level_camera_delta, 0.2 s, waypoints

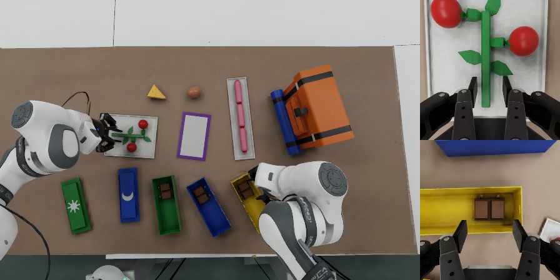R 144 795 -67, -31 94 -15, -45 0 89, 65. L -354 846 121, 26 97 -1, -6 0 -100, 36. Camera 870, -1 99 12, 100 1 0

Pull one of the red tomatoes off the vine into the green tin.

R500500500500500500501 L502502505500500500500
